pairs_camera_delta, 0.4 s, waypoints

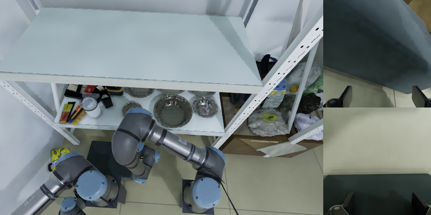R -202 409 1339, -17 55 82, -7 82 -57, 84. L -435 562 1256, 49 -32 81, 77 -28 -57, 86. Camera 1029, 2 -52 -85

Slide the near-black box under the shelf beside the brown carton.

R: position x=-15 y=-1 z=+0 rotation rx=+0.0 ry=-0.6 rz=-0.1 grip=+1 | L: position x=+0 y=+1 z=+0 rotation rx=-0.5 ry=+0.2 rz=+0.3 grip=-1
